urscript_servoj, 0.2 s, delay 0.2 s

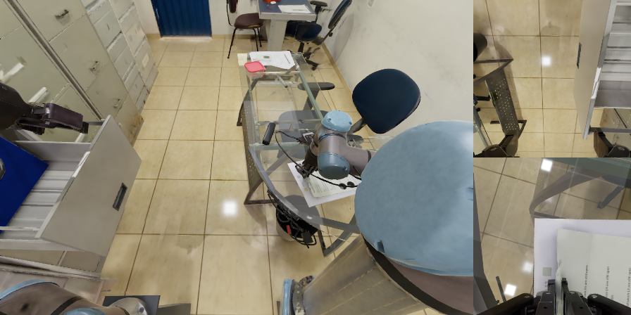R joints 74 -77 124 -139 -90 150, 483 -302 40, 1 0 -100, 26 -97 1, 9. L joints 71 -127 112 -101 -82 -16, 370 358 430, 47 -1 -88, 1 100 -1, 88. Camera 75 -4 732, 58 -1 -81, -1 -100 1
servoj([1.2954, -1.3400, 2.1710, -2.4188, -1.5726, 2.6205]) # right
rq_move(229) # right
servoj([1.2463, -2.2113, 1.9481, -1.7704, -1.4374, -0.2742]) # left
rq_move(0) # left

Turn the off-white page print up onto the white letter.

servoj([1.3056, -1.3317, 2.1820, -2.4337, -1.5726, 2.6305]) # right
rq_move(255) # right
